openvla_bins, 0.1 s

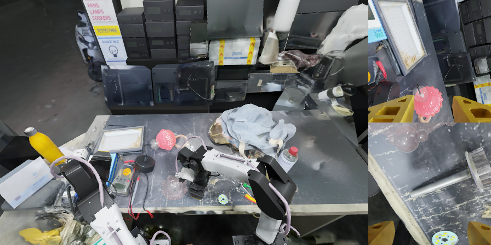R 72 295 773, 5 72 69, 37 -66 65, 58. L -304 138 645, -24 -33 91, 25 -93 -27, 31. Camera 842, -3 -70 -71

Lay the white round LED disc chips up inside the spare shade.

136 129 127 128 136 137 169 128 128 128 128 128 128 81
